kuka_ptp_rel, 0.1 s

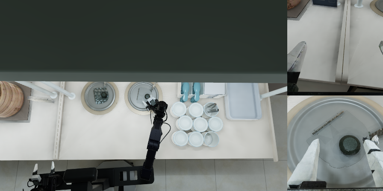R joints -18 127 -74 -24 45 -26, 532 -384 228, 75 47 -45, 54 -84 1, 61. L joints 1 2 -3 3 1 -1, 130 335 316, 99 3 -16, 3 -100 1, 101. Camera 272 -335 1618, 20 -2 -98, -8 -100 0

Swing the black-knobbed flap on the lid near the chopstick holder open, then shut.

R: PTP_REL {A1 0.07, A2 0.21, A3 -0.26, A4 -0.47, A5 -0.10, A6 0.19}
R: GRIP(62.7)
